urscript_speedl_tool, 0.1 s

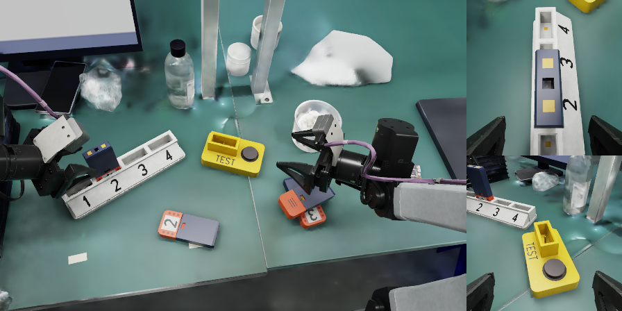R 160 576 359, -86 28 43, 45 1 89, 72. L -238 597 330, 57 70 44, 60 2 -80, 61. Camera 707, 7 86 51, 100 -8 0

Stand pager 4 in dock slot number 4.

speedl(in_tool([0.000, 0.000, 0.000, 0.00, 0.00, 0.00]), a=5) # right
rq_move(49) # right
speedl(in_tool([0.003, -0.011, 0.046, 0.05, 0.00, -0.02]), a=5) # left
rq_move(131) # left
